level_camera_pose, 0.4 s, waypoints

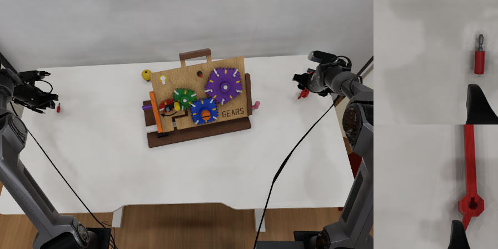R 388 790 491, 16 91 37, 91 0 -41, 42. L -565 804 459, -1 98 17, 100 0 6, 28. Camera 873, -5 91 41, 100 6 0
R597698373516591537591500459042 L359701365499598517600500506028

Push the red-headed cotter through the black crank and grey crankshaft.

R597698373516591538591501459042 L360714367499598518600500504028
